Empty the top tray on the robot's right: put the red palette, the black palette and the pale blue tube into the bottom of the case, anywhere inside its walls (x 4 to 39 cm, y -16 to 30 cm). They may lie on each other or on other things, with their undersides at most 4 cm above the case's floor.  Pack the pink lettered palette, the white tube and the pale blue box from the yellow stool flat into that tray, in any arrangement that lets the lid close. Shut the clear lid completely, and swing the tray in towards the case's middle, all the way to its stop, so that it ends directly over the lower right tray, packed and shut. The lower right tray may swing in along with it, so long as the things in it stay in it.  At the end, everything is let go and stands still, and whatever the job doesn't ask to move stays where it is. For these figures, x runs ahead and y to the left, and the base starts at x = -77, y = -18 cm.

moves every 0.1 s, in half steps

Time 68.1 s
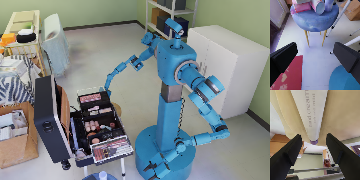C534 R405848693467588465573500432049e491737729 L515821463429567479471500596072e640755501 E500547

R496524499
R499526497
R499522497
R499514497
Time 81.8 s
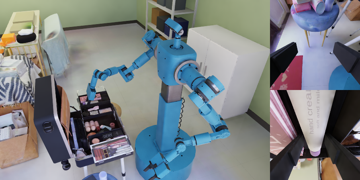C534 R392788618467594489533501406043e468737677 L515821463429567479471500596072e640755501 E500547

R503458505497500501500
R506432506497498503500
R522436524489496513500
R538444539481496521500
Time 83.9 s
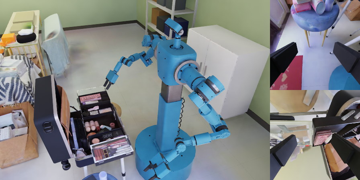C534 R429780665450577462541483410071e516733747 L515821463429567479471500596072e640755501 E500547

R574552564507500485500e539432567
R531520527504500493500e513472525
R506504506
hold
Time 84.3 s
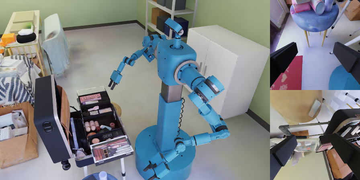C534 R436784671453581464540483410071e521726755 L514821463429567479472500596072e640755501 E500547

hold
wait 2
R498512499e499504497
R492542493499506496500e490516486
R484580484499512489500e477532467
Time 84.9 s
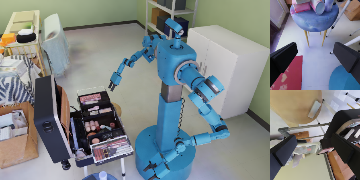C534 R435791670455582465536481409071e520728752 L514821463429567479472500596072e640755501 E500547

R479610474500514485500e465546451
R477628466502514486500e455550437
R476636457506514487500e447552429
R473640452510512488500e439550416
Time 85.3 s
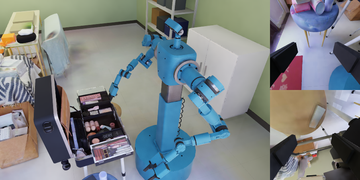C534 R430819663460588473524482405071e510738739 L514821463429567479472500596072e640755501 E500547

R471628453511510491500e439542416
R464606455512508495500e440534416
R461588458513506500500e444526419
R463566465511504504500e451516430
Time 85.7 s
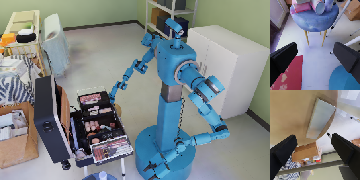C534 R423841655461591484517490402071e498745722 L514821463429567479472500596072e640755501 E500547

R469544478510500503500e464508449
R478522485e479504468
R492506493e493502487
hold
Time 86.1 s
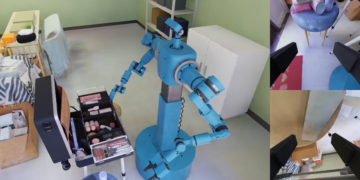C534 R419846652460591486518493402071e493746716 L515821463429567479471500596072e640755501 E500547

hold
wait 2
R497506503504504501500
R494514506506508502500
R499520502502506501500
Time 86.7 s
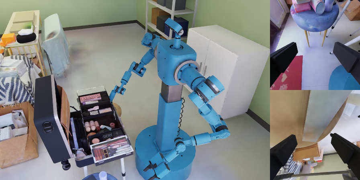C534 R418847652459591489515495401071e494748713 L515821463429567479471500596072e640755501 E500547

R503526499
R503528499
R504526499
R503518499
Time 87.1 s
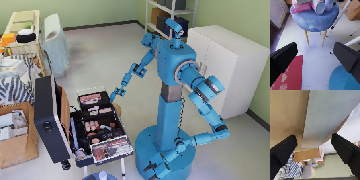C534 R418852652459590490514495401071e494749711 L515821463429567479471500596072e640755501 E500547

R500510500
R500504500500500500464
R500500500500500500464
R501500498500500500476
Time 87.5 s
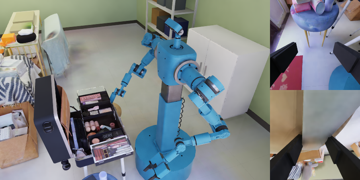C534 R418853652459590490513495401044e494749710 L515821463429567479471500596072e640755501 E500547

R500500500500500500490
R500500500500500500492
R502500501500500500493
R500500500500500500493
R497492501
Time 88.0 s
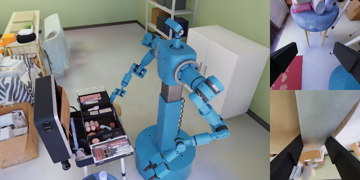C534 R418853652459590490513495401042e495749711 L515821463429567479471500596072e640755501 E500547

R497484503500500500504
R527468513
R559454525
R563444520499488497500
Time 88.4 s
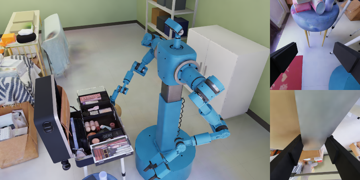C534 R426846654460591489516495401042e498747719 L515821463429567479471500596072e640755501 E500547

R551438506497476497500
R538432500494470498500
R528426496492468498500
R528426496492468498500
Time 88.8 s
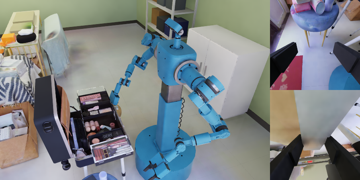C534 R435831654466591476538490408042e498737733 L515821463429567479471500596072e640755501 E500547

R528424496492466498500
R527426500494466498500
R528426498494466498500
R530428497493468496500
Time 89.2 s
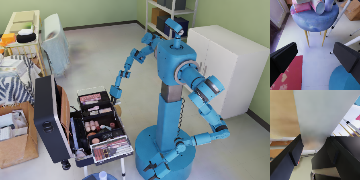C534 R442815652476590463560484422041e494724744 L515821463429567479471500596072e640755501 E500547

R528426498492468498500
R526426498494468498500
R526428498494468498500
R526428498492466499500
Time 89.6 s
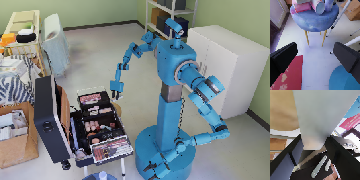C534 R449800651489588454578479441041e490711751 L515821463429567479471500596072e640755501 E500547

R528426498492466498500
R514426496494468498500
R497428495494468498500e485476501
R478426491492468498500e474488490
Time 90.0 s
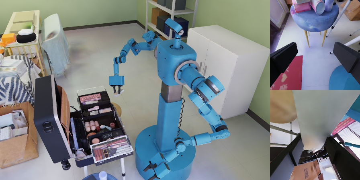C534 R453784650505586449590474465041e486703752 L514821463429567479471500596072e640755501 E500547

R463424484490468497500
R459424483492468498500
R459426485492468499500
R474456490494482500500
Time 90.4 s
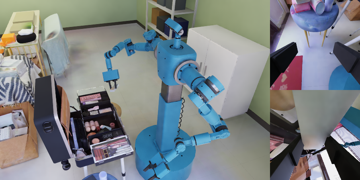C534 R445770648518582446595471488041e478701747 L515821463429567479471500596072e640755501 E500547

R490490497
hold
hold
hold
R491504495501494504500e491508489
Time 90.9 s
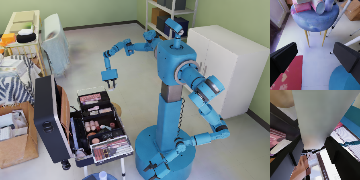C534 R444769647518582446595472490040e475702745 L515821463429567479471500596072e640755501 E500547

R467512479503476518500e473528460
R442522458505460529500e456552427
R431524445506454533500e454564408
R440524439505454531500e460564399
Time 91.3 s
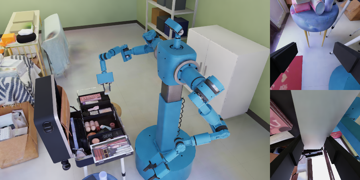C534 R432774639515588456598493518040e468711732 L514821463429567479472500596072e640755501 E500547

R455522444504460522500e471558407
R476516463503476511500e484536438
R495506484501492504500e497512478
R499500496
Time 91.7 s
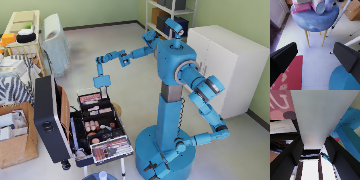C534 R427776632514590459594500533040e464718719 L515821463429567479471500596072e640755501 E500547

hold
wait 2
R501512498501496498500
R501524496502490494500
R501526496504488495500
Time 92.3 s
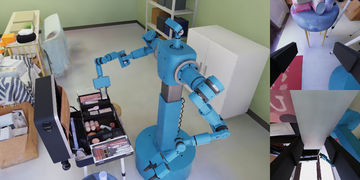C534 R427780632518590461593498537040e463719717 L515821463429567479471500596072e640755501 E500547

R502524494504490495500
R501524496
R499526497
R500528500
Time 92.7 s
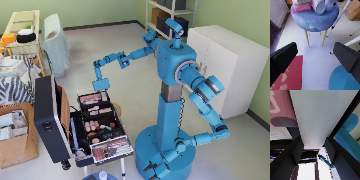C534 R427784632521590463591496541040e462720714 L515821463429567479471500596072e640755501 E500547

R500524500
R500516500e509516497
R500510500e508514496
R501504498498500499514
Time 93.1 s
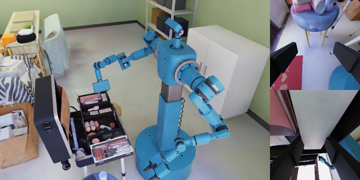C534 R427788632521591463591496541043e463722713 L515821463429567479471500596072e640755501 E500547

R501500498500500500509
hold
hold
hold
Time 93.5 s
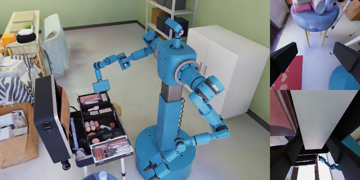C534 R427788632521591463591496541049e464722713 L515821463429567479471500596072e640755501 E500547

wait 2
R499492502
R499484502
R503454509496506499500
R508428515494510498500
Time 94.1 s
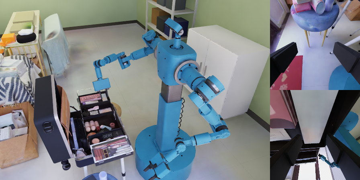C534 R428782633521590461592495538049e465721716 L515821463429567479471500596072e640755501 E500547

R512440533489520494500
R517460545483528493500
R521464553484528491507
R522464555484530491507
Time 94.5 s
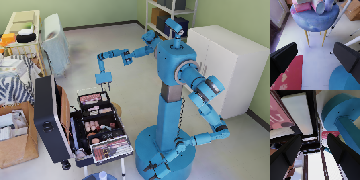C534 R431771642517583447598493520054e473719731 L515821463429567479471500596072e640755501 E500547

R520466555486530491500
R522466555485528489500
R522464555484530491500
R522464555484530491500
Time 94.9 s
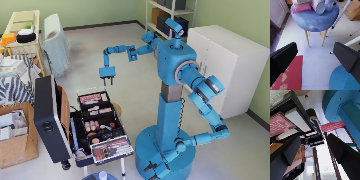C534 R436763653509575434599487499055e487717746 L515821463429567479471500596072e640755501 E500547

R514482534492516493500
R503500511
hold
hold
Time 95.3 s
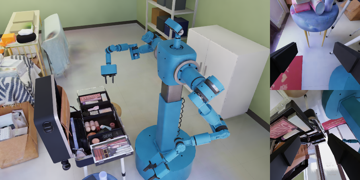C534 R437761657507573432599485494055e493715751 L514821463429567479472500596072e640755501 E500547

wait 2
R501502496498504499500e508504502
R500506487490512497500e523520501
R497514482480524490500e542538499
R496524486474534483500e561550498
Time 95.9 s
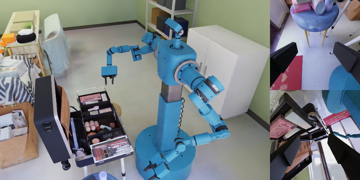C534 R436763653501565424596480484056e499720751 L515821463429567479471500596072e640755501 E500547

R492532498471544480500e584558499
R491540520470554476500e605558500
R494554551472558474500e619548502
R494558578476560476500e623534504
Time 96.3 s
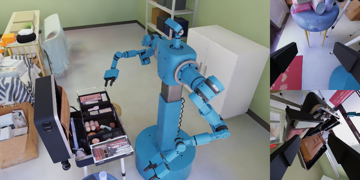C534 R433771660477549416578458454056e520731751 L515821463429567479471500596072e640755501 E500547

R501562597481558475500e621520503
R509560604486552479500e609510501
R512548592492540485500e586502500
R511530556497524491500e551498499
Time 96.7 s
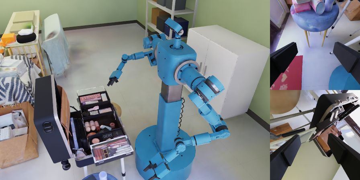C534 R434781679454546424552444435056e540733751 L514821463429567479471500596072e640755501 E500547

R505512523499510496500e521498500
R503504503
hold
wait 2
R481508500486518498500e515522478
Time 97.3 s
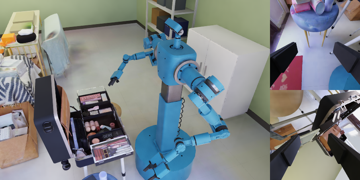C534 R433783681451545425548442434056e544735749 L514821463429567479472500596072e640755501 E500547

R448534511458558493500e551568424
R446568531443584486500e579590382
R477576533455570484500e569568396
R498540512480530491500e530528451
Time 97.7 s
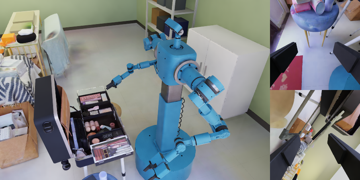C534 R425795687422530445511420441056e555748732 L515821463429567479471500596072e640755501 E500547

R503508499496504499500
hold
hold
hold
R489498496500500500494
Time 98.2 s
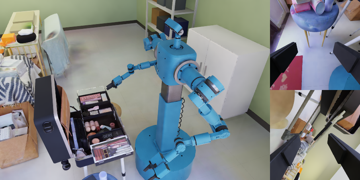C534 R425795687422529445510419442054e555749731 L514821463429567479472500596072e640755501 E500547

R477496493500500500494
R473494492
R473494492
R475494492
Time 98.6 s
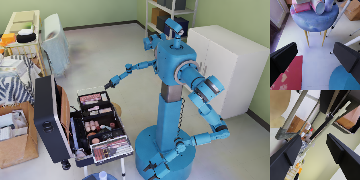C534 R419793685422529445511419442051e551749732 L514821463429567479472500596072e640755501 E500547

R475494494
R473494492
R483496495
R494466498514494509493
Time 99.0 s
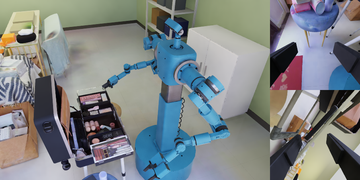C534 R415791684422529445512420441049e546748734 L514821463429567479471500596072e640755501 E500547

R500436500527490519493
R505436491531488522493
R507448483529488520495
R509454480529488520494
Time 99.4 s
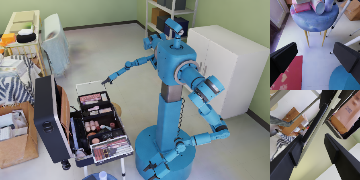C534 R415779682421529446528438426040e546741744 L514821463429567479472500596072e640755501 E500547

R510458480527488519500
R512464475529488520500
R511468472529490520500
R510472469527490521500
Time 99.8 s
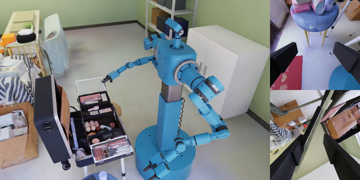C534 R417771677421529445543462418038e549742742 L514821463429567479472500596072e640755501 E500547

R510474463527490521500
R510480469522492515494
R508484473517492512494
R507486477517494512500
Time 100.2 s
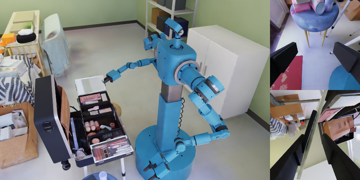C534 R420767671422530445551481416033e551746736 L514821463429567479472500596072e640755501 E500547

R505492483512496510500
R507488477515494513500
R512482470526490517500
R513486466526490519500
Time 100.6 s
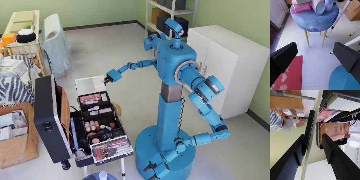C534 R421765666422530446557500418032e552748733 L514821463429567479472500596072e640755501 E500547

R511494472522492517500
R510500480517494512500
R509498480517492512500e500500500
R510498476522490515500e499500497
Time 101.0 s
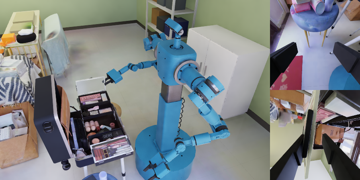C534 R423764660422529445561519423032e553750730 L514821463429567479472500596072e640755501 E500547

R509500478517494512500
R507498479517494512500
R508498475520492515500e497502495
R507498479517492512500
